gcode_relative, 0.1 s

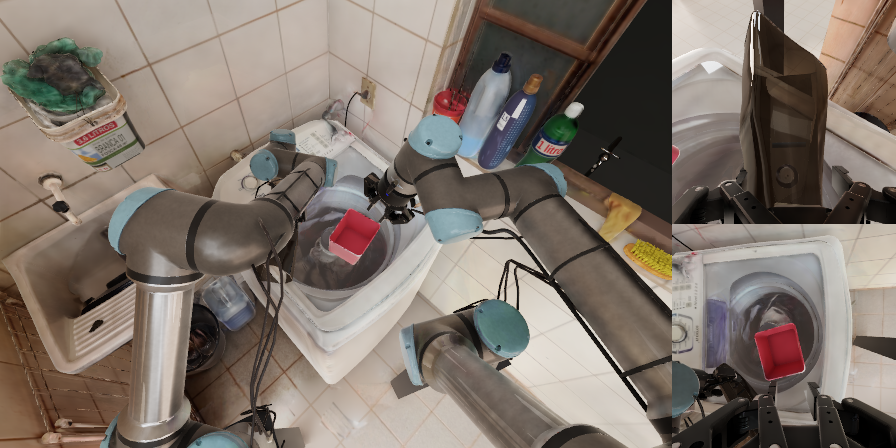R 340 -186 433, 25 9 -97, -91 -33 -26, 36. L 558 18 160, -39 26 -88, 55 83 0, 88. Camera -19 84 1081, 48 -21 -85, -40 -91 0

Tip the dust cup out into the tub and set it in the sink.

T1 G91 G1 X0.0 Y0.0 Z0.0 A0.0 B0.0 C0.0 S35.9
T2 G91 G1 X-0.3 Y0.2 Z-0.8
